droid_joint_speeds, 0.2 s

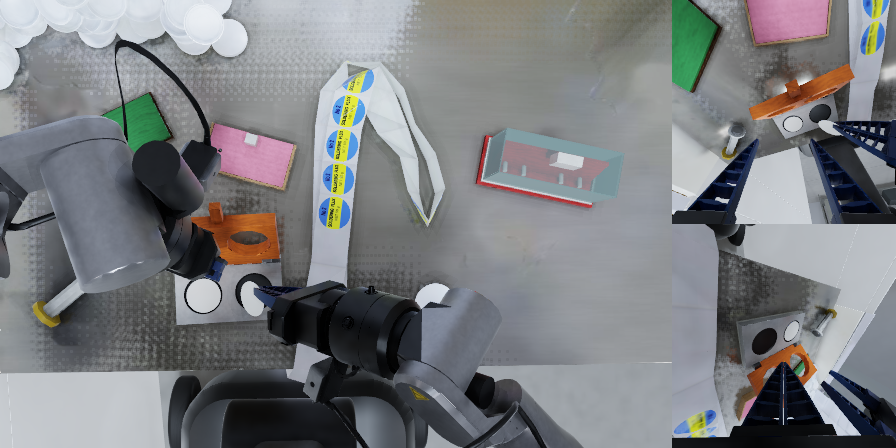R joints -8 -30 32 -121 130 -62 -56, 270 39 81, 17 72 -68, -18 70 69, 0. L joints -81 54 -76 -104 91 81 44, 315 134 132, -12 1 -99, -36 -93 4, 72. Camera 315 -28 839, 6 -4 -100, -1 -100 4

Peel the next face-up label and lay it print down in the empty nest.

[-0.10, 0.08, 0.14, 0.05, 0.23, -0.06, 0.02, 1.00, 0.05, -0.11, 0.10, 0.12, -0.03, 0.30, 0.07, 0.28]
